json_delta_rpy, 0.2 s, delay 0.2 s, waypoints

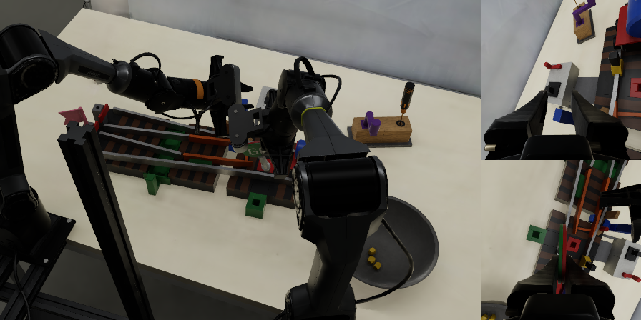R 263 -98 173, 17 28 -95, 86 42 28, 6. L 396 2 147, 69 -53 -49, -71 -38 -59, 30. Camera -360 -317 960, 57 25 -78, 40 -92 0

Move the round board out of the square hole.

{"right": {"position": {"x": -2.5, "y": -2.5, "z": -3.6}, "rotation": {"roll": -2.3, "pitch": 0.2, "yaw": 7.1}, "grip": 0.00}, "left": {"position": {"x": -30.9, "y": 1.5, "z": 11.7}, "rotation": {"roll": -7.2, "pitch": -3.9, "yaw": -13.1}}}
